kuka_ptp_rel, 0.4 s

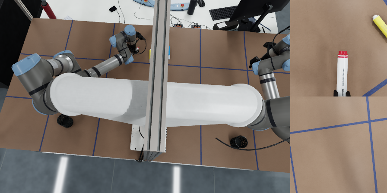R joints 89 -91 111 -116 142 4, 446 -701 302, -7 14 -99, -15 -98 -13, 87. L joints -47 -141 -60 -106 -121 -21, 658 180 63, 2 -2 -100, -59 -81 0, 15. Camera -243 18 1522, 33 2 -94, 7 -100 0

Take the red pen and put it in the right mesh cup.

R: PTP_REL {A1 -1.18, A2 5.74, A3 3.37, A4 -6.73, A5 2.25, A6 1.44}
L: PTP_REL {A1 0.35, A2 1.35, A3 -8.97, A4 -1.36, A5 1.59, A6 1.81}
L: GRIP(0.0)
